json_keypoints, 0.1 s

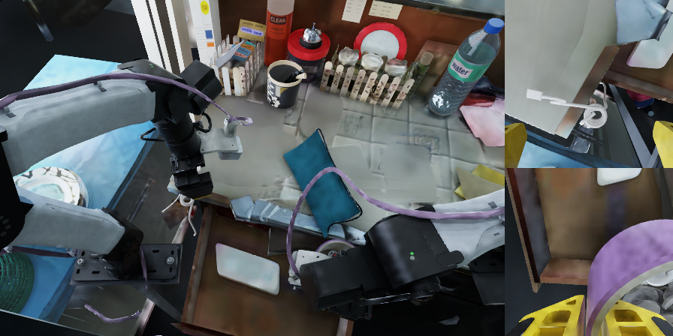R -79 3 69, 3 9 -100, 96 -29 0, 10. L 162 255 103, 3 -16 -99, -98 -20 0, 91. Camera -190 165 651, 54 -3 -84, -3 -100 2
{"right": {"points": [-82.3, -8.0, 188.7, -92.7, 6.9, 69.2, -64.3, -1.8, 69.3]}, "left": {"points": [158.2, 273.4, 221.2, 107.2, 243.3, 102.9, 215.9, 266.0, 102.5]}}

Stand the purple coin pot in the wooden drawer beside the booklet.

{"right": {"points": [-82.2, -8.6, 139.0, -87.3, 2.4, 19.2, -68.2, -3.8, 19.5]}, "left": {"points": [158.1, 273.3, 221.2, 107.0, 243.2, 102.9, 216.1, 266.0, 102.5]}}
